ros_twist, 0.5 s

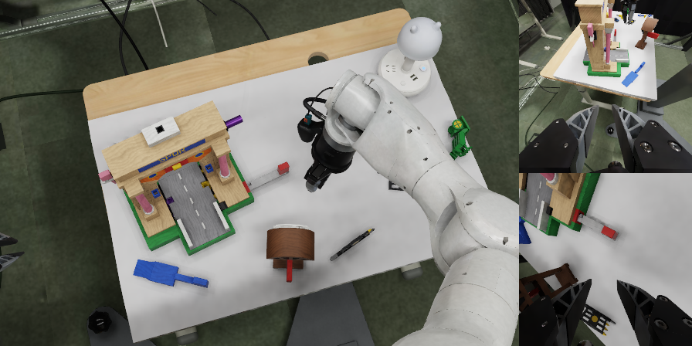R 400 -250 103, -18 27 -94, 60 -73 -33, 40. L 389 328 222, 15 -60 -78, -97 -24 0, 21. Camera 83 -37 1230, 31 -8 -95, -26 -96 0

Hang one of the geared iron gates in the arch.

right_twist: {linear: {x: -0.044, y: -0.024, z: -0.003}, angular: {x: -0.06, y: 0.28, z: -0.66}}
right_gripper: {position: 0.046}
left_twist: {linear: {x: 0.000, y: 0.000, z: 0.000}, angular: {x: 0.00, y: 0.00, z: 0.00}}
left_gripper: {position: 0.022}
